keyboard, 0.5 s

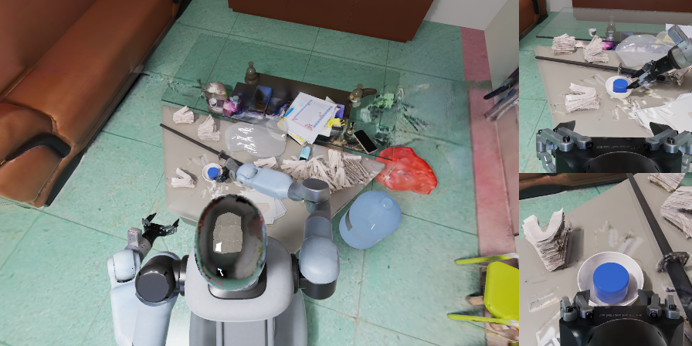R -215 1325 712, -56 72 40, 57 -1 82, 69. L -383 1133 405, 21 58 79, 97 -2 -24, 103. Camera 1388, 0 88 48, 100 -1 0

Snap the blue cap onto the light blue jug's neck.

R> a23 f10 w11 i1
